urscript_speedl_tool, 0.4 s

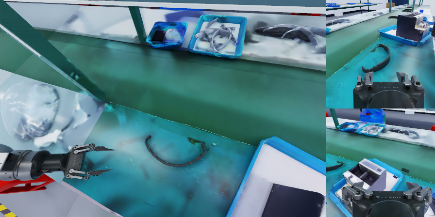R 389 231 -289, -1 59 81, 100 1 1, 102. L -233 403 8, 89 44 6, 8 -2 -100, 59. Camera 504, -12 90 42, 99 14 0

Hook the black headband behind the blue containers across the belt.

speedl(in_tool([0.000, 0.000, 0.000, 0.00, 0.00, 0.00]), a=5) # right
rq_move(0) # right
speedl(in_tool([0.031, -0.014, 0.129, -0.65, 0.13, 0.34]), a=5) # left
rq_move(131) # left
